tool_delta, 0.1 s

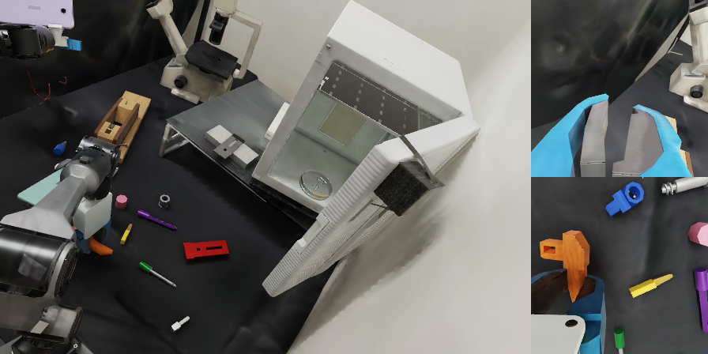R -118 808 490, -3 99 10, 44 -8 90, 21. L -342 611 966, -4 41 91, 96 -24 15, 20. Camera 867, 26 66 71, 93 -37 0

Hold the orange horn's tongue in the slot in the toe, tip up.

R530520493498514493485 L487493484491488504511
